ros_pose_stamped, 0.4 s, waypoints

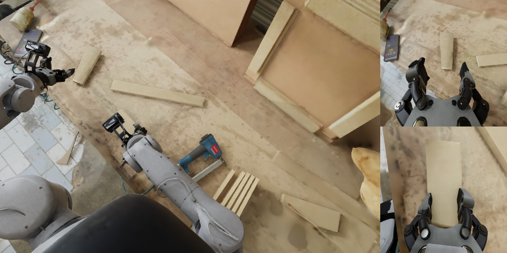R 265 367 27, 13 62 -77, 99 -10 8, 60. L 266 718 142, 72 40 -57, 43 -90 -9, 78. Camera 205 4 915, 25 22 -94, 66 -75 0
right_pose: {position: {x: 0.2648, y: 0.3670, z: 0.0270}, orientation: {x: -0.691, y: -0.640, z: -0.273, w: 0.195}}
right_gripper: {position: 0.0599}
left_pose: {position: {x: 0.2661, y: 0.7176, z: 0.1425}, orientation: {x: -0.868, y: -0.177, z: -0.442, w: 0.142}}
left_gripper: {position: 0.0776}

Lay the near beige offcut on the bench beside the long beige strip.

right_pose: {position: {x: 0.2626, y: 0.3648, z: 0.0217}, orientation: {x: -0.695, y: -0.640, z: -0.266, w: 0.195}}
right_gripper: {position: 0.0268}
left_pose: {position: {x: 0.2661, y: 0.7176, z: 0.1424}, orientation: {x: -0.869, y: -0.177, z: -0.440, w: 0.142}}
left_gripper: {position: 0.0784}
